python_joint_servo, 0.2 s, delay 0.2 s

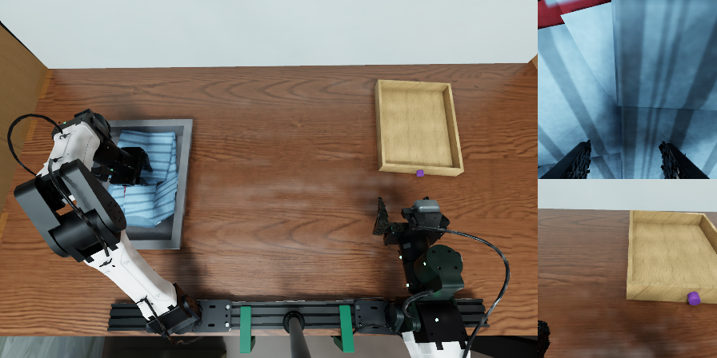R joints 4 10 1 -5 5 -4, 246 -250 149, 97 -5 -25, -3 -100 8, 89. L joints 27 126 94 -65 11 -55, 355 400 35, -2 -23 -97, 99 -11 1, 37. Camera 64 35 799, 35 3 -94, 1 -100 -3
right.servo_j([0.073, 0.179, 0.017, -0.085, 0.089, -0.066])
right.gripper.move(0.089)
left.servo_j([0.473, 2.199, 1.633, -1.130, 0.190, -0.958])
left.gripper.move(0.037)

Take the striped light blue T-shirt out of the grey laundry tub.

left.servo_j([0.473, 2.211, 1.685, -1.172, 0.173, -0.961])
left.gripper.move(0.000)
